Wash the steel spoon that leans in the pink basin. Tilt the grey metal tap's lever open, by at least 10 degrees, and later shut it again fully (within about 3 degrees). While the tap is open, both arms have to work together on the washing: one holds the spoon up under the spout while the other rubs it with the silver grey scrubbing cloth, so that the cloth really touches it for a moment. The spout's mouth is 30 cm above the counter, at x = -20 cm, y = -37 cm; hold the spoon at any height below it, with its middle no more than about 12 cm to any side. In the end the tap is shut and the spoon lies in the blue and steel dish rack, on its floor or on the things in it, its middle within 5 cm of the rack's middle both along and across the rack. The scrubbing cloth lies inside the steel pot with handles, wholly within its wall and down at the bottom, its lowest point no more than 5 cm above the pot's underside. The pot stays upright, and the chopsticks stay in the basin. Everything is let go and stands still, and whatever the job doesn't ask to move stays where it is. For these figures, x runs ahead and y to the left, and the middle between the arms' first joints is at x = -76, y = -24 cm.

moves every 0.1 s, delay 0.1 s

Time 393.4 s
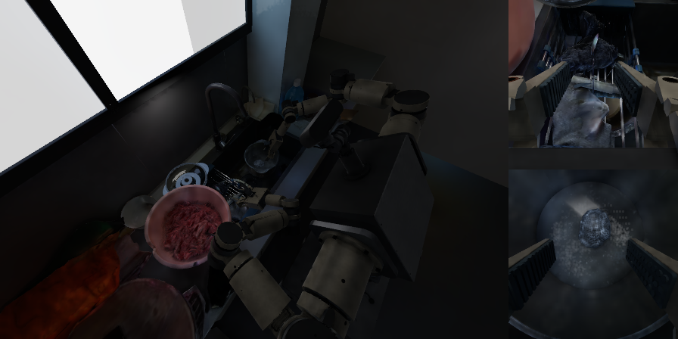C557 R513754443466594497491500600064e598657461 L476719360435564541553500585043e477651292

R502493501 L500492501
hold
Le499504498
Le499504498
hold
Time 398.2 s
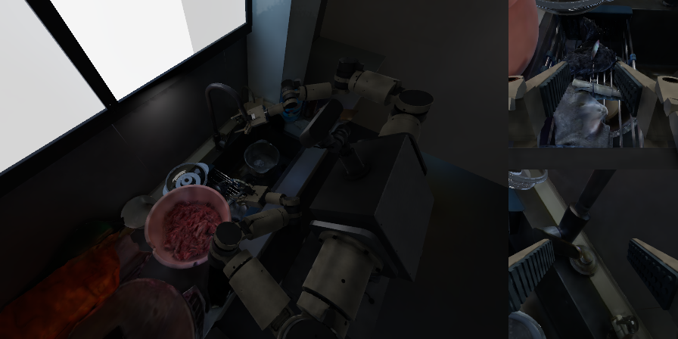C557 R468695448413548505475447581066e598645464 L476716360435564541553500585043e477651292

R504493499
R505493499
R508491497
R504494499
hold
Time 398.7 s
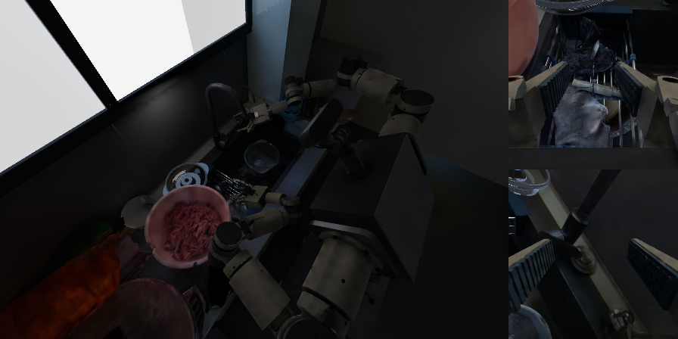C557 R471691446413548505475447581066e601642466 L476716360435564541553500585043e477651292

hold
hold
hold
hold
hold
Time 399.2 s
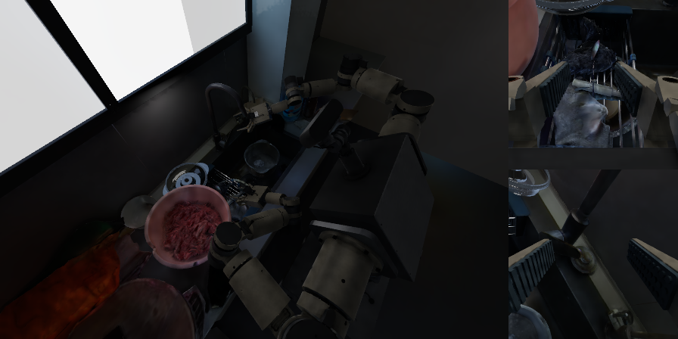C557 R471690446413548505475447581066e601642466 L476716360435564541553500585043e477651292

hold
hold
hold
hold
hold
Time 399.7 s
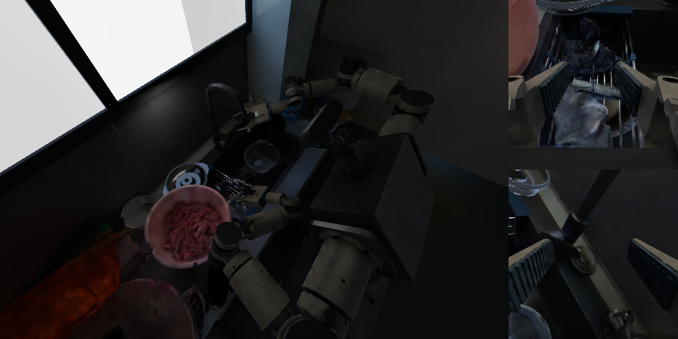C557 R471690446413548505475447581066e601642466 L476716360435564541553500585043e477651292

hold
hold
hold
hold
hold
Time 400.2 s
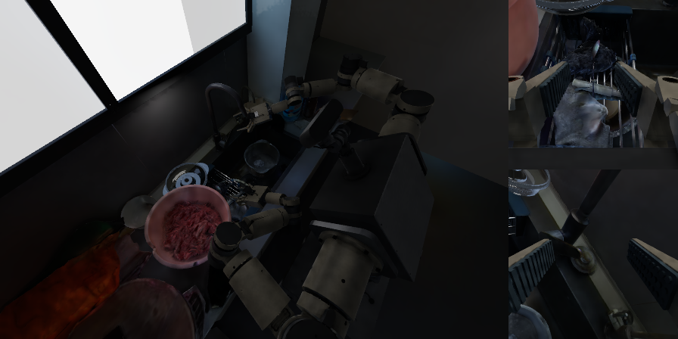C557 R471690446413548505475447581066e601642466 L476716360435564541553500585043e477651292

done
